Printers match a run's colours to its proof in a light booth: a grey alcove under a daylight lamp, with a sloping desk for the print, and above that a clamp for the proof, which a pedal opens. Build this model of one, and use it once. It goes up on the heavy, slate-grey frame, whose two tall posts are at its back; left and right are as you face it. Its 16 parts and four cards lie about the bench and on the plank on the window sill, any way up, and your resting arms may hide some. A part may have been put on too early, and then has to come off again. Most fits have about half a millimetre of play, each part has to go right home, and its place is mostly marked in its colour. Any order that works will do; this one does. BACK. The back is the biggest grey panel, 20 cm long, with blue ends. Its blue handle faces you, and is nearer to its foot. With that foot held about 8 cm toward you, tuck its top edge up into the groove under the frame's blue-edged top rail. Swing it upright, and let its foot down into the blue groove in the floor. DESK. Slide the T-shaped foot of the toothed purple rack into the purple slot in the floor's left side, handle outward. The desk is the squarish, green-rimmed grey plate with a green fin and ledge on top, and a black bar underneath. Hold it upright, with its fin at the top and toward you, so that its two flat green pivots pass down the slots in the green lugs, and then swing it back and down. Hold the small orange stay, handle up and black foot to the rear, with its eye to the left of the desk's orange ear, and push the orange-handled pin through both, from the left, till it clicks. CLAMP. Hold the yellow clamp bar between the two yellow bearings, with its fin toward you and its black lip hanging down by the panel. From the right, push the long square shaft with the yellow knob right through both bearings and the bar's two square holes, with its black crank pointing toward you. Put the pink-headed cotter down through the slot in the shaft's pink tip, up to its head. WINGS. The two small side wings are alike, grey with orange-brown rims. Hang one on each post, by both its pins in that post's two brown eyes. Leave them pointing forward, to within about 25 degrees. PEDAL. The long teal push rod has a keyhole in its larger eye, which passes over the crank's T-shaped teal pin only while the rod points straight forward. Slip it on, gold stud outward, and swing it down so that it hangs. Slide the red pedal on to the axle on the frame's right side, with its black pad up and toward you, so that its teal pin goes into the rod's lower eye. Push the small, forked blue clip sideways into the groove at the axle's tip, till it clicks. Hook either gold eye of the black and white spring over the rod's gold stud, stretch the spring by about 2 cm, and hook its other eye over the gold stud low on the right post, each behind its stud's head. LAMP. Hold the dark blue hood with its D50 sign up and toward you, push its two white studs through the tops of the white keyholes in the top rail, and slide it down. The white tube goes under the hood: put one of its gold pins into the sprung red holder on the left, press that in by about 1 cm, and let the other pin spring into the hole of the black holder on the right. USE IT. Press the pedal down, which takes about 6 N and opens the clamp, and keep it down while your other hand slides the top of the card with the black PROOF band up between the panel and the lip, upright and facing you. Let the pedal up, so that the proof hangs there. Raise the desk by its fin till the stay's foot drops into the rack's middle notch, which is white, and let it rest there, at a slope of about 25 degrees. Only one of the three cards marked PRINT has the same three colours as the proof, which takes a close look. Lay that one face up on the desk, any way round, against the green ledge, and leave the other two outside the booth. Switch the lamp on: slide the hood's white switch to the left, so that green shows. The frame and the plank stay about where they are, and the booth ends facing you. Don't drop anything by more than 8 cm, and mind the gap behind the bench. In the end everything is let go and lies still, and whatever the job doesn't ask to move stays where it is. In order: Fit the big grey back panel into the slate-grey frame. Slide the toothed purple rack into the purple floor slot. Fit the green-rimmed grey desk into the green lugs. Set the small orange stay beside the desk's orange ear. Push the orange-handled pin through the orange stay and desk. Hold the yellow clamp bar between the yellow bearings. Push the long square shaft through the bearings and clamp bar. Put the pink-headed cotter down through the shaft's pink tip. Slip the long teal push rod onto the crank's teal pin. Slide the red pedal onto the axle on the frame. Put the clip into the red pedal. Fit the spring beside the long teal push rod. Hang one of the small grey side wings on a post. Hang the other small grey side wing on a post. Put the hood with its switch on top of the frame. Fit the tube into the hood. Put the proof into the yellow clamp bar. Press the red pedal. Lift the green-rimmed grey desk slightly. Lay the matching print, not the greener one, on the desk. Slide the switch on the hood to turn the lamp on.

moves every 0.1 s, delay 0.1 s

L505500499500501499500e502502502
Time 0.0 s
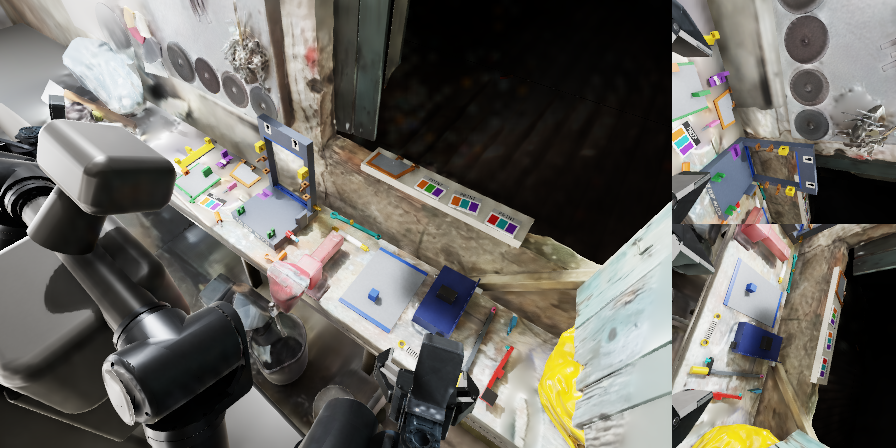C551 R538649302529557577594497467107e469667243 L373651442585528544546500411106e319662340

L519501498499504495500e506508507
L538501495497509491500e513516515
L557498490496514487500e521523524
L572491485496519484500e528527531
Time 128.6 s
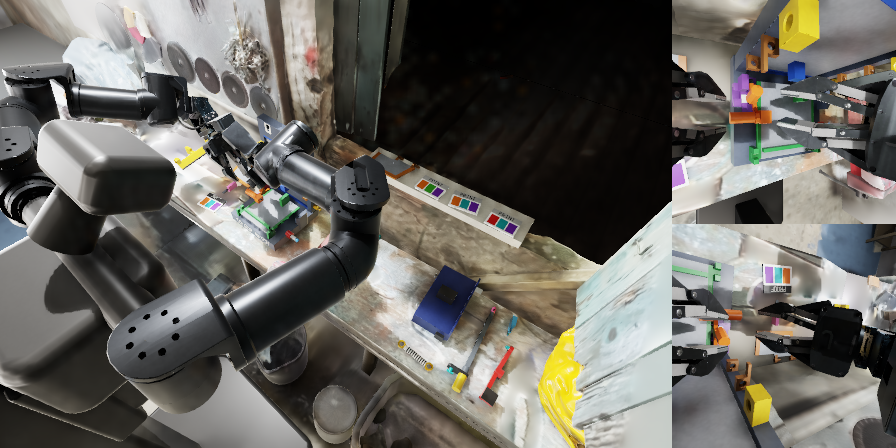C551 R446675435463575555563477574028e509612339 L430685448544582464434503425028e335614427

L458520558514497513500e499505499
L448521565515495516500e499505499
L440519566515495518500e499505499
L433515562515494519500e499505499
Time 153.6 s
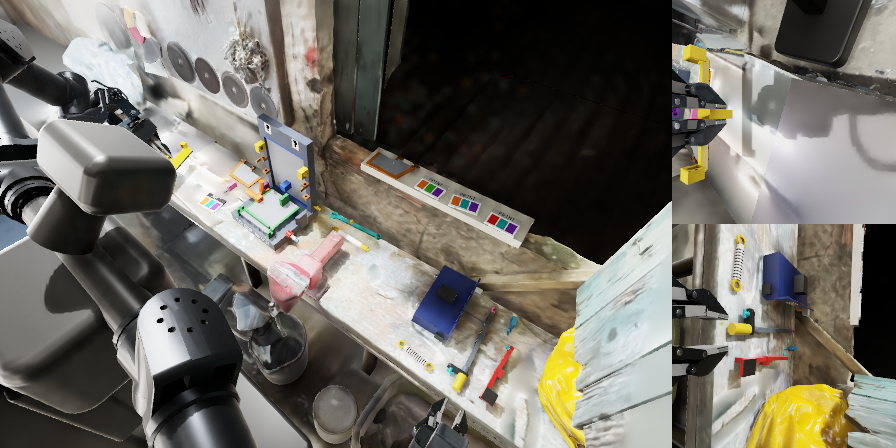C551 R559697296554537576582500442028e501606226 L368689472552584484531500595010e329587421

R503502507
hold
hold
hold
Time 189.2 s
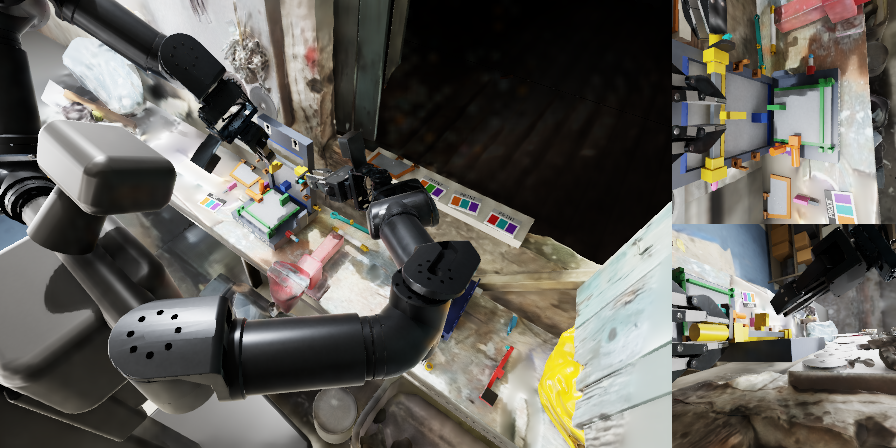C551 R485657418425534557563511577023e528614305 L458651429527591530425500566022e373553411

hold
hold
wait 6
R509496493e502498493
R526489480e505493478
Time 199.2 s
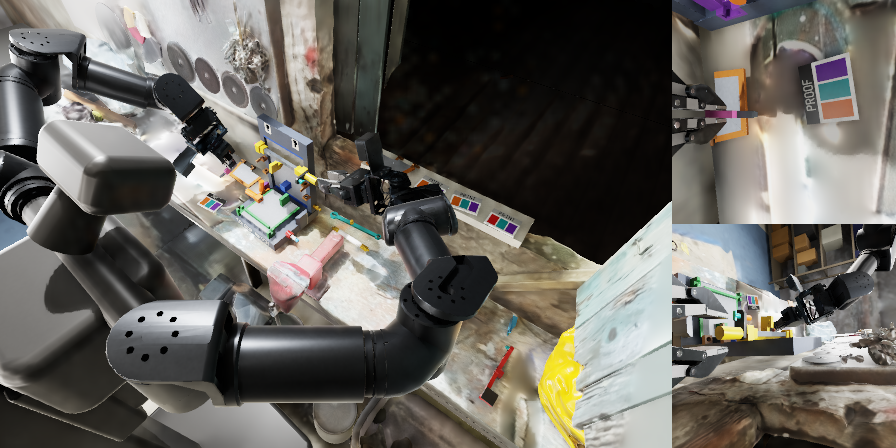C551 R494653411425534557564511576030e530611298 L419691467513593536423487563007e344598430

L513485503521504490493e478512493
L519474498521503486493e477513491
L522465491520504483493e477513490
L523457485519503480493e477513489
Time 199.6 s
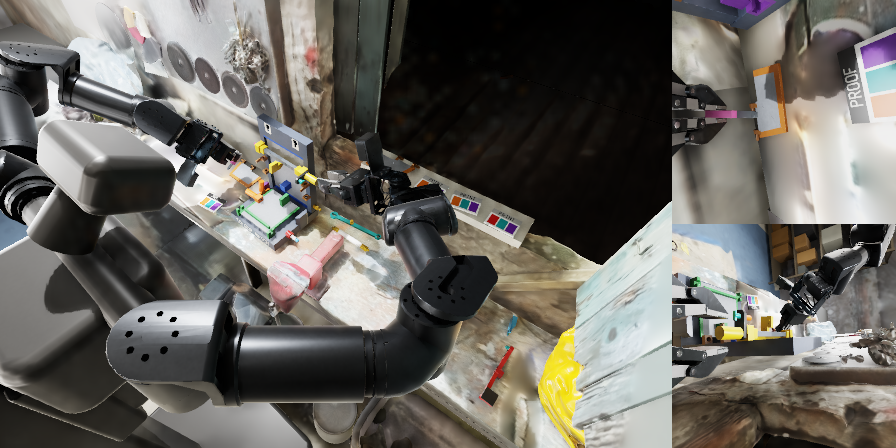C551 R494653411425534557564511576030e530611298 L425682470530572562423479561007e335602427

L521450478517503478493e479512489
L518447473515503478493e480511488
L513445472512502478493e483510489
L509449472509501480493e485509490
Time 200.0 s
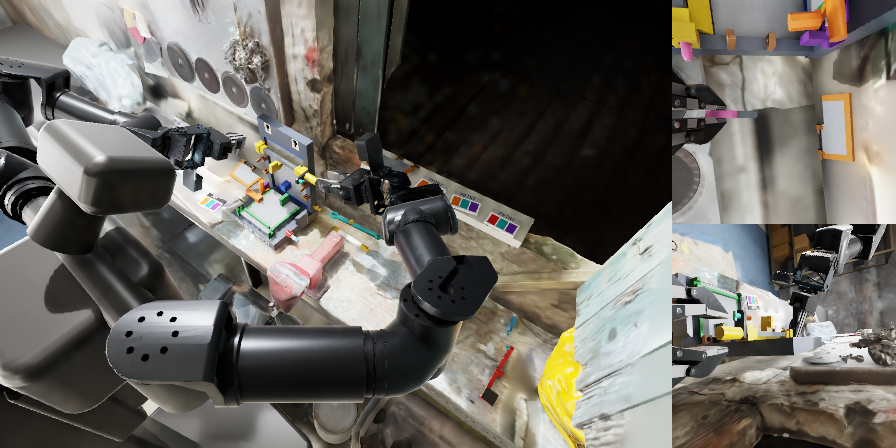C551 R494653411425534557564511576030e530611298 L434660463550542576420488559007e327607423

L505456475507501483493e488508491
L503467480505501487493e491506493
L500481487503501492493e495503496
L500494494501501497493e497501498
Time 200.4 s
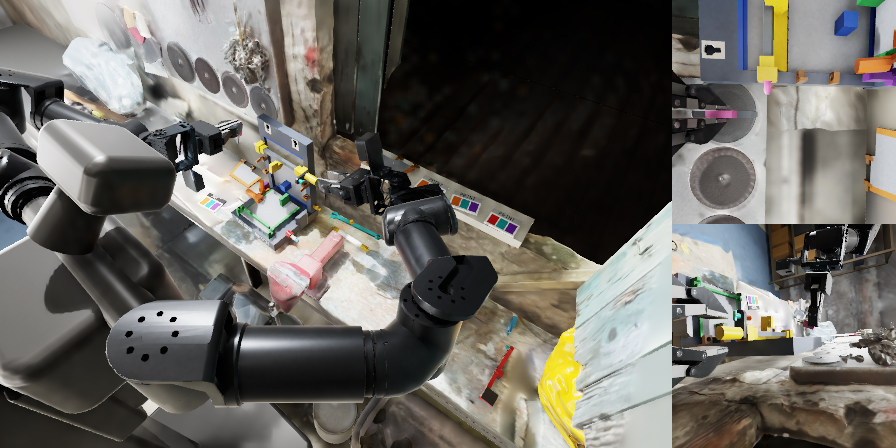C551 R494653411425534557564511576030e530611298 L436643454558522578420500560007e322610420

hold
hold
hold
hold
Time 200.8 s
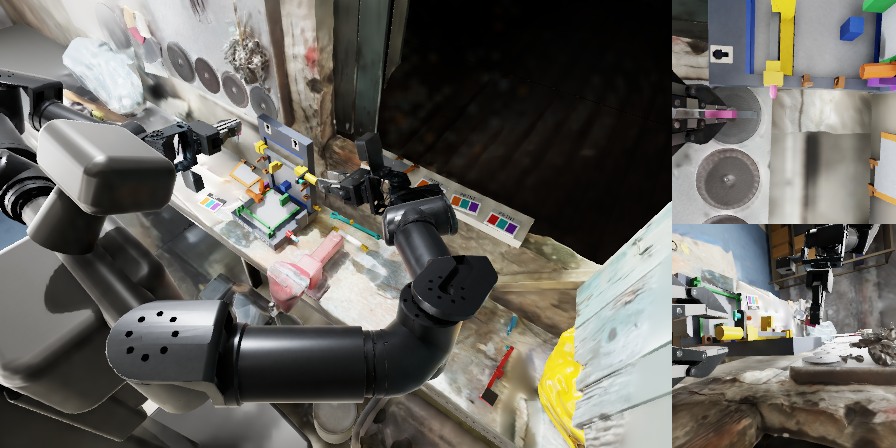C551 R494653411425534557564511576030e530611298 L436642453559520578420501560007e322610420

L501501502501499499493e503500502
L503502506506499497493e511499508
L508506507511500496493e522498515
L511513500512502495493e530501519
L513518489511505493493e533506519
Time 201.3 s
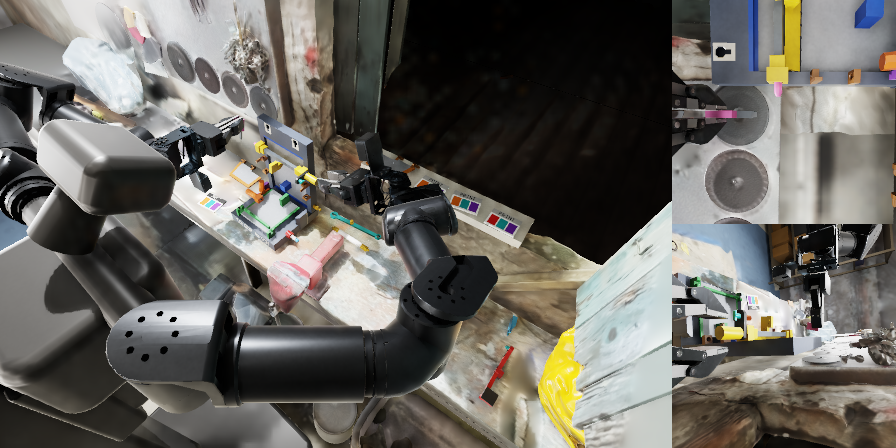C551 R494653411425534557564511576030e530611298 L438641455560506580420499560007e327610423

L512521483508507494493e530509515
L508519485503506497493e520508510
L503511493e509504504
L500504499
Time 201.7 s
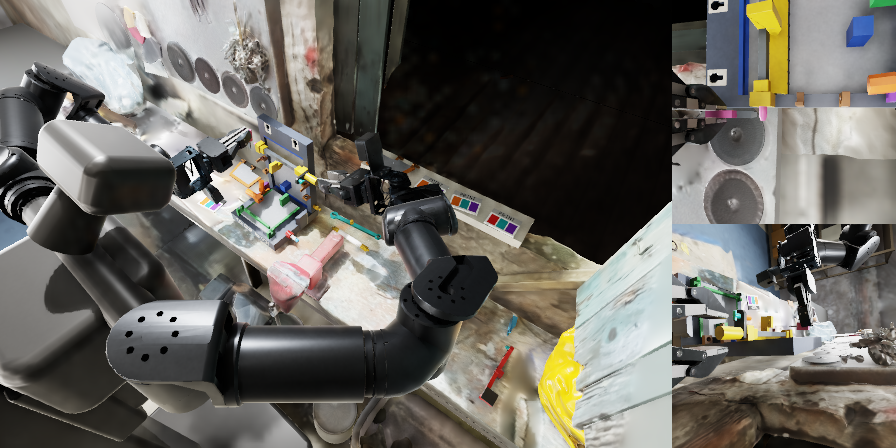C551 R494653411425534557564511576030e530611298 L442646449566494575425500566007e337612428

hold
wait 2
L501501501
L503501502
L503501502
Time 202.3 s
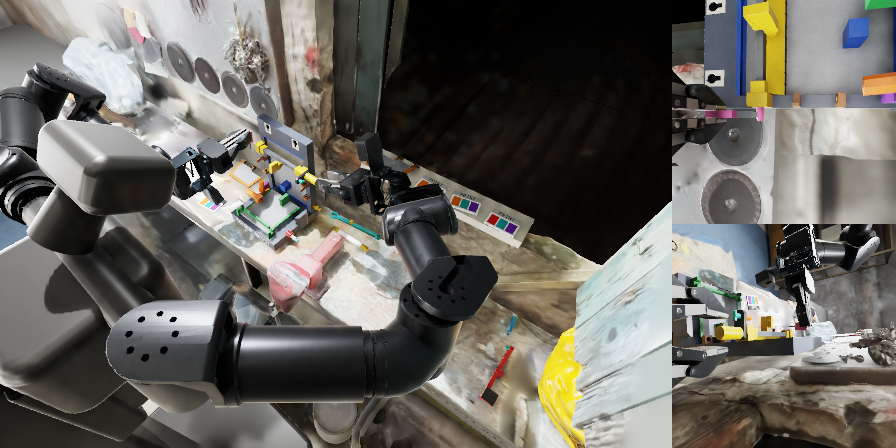C551 R494653411425534557564511576030e530611298 L442647450566494575425499566007e337612429

L503501503
L503501503
L503501502
L503501502
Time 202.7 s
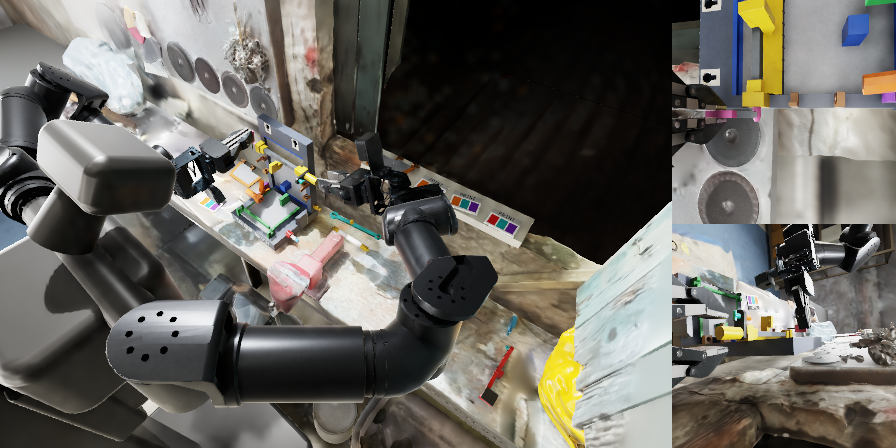C551 R494653411425534557564511576030e530611298 L443648451566494575425499566007e338612429

L504501502
L503500502
L502500502
L502500502
